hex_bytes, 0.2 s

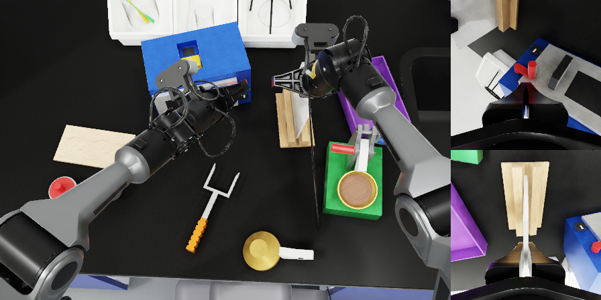R 125 725 461, -12 92 38, -99 -12 -4, 5. L -40 702 435, 33 64 69, -80 58 -15, 0. Camera 845, -5 91 41, 100 5 0

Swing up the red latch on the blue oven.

800800800800800800FFF7F68017FF8017FE818FFF
